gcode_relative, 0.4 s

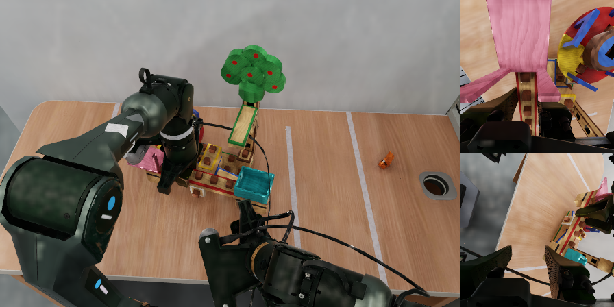R 129 -44 98, 46 22 -86, 80 31 51, 57. L 275 80 93, -1 -2 -100, 97 -26 0, 31. Camera -112 -31 712, 58 3 -81, 6 -100 0

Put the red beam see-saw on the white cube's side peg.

T1 G91 G1 X0.0 Y0.0 Z0.0 A0.0 B0.0 C0.0 S58.0
T2 G91 G1 X-2.8 Y-5.3 Z6.1 A10.9 B-2.8 C0.0 S0.0
